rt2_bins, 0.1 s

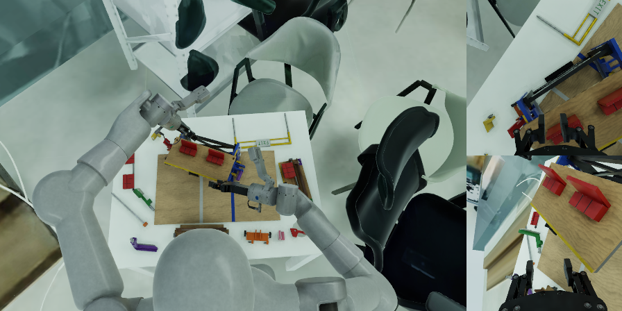R 397 -4 178, 41 80 -43, 32 -57 -76, 41. L 586 82 208, 22 -26 -94, -78 -62 -2, 21. Camera 18 -35 1278, 40 -2 -92, -7 -100 -1

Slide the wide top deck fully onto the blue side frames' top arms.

0 134 122 128 119 123 137 102 132 132 125 126 125 141 182
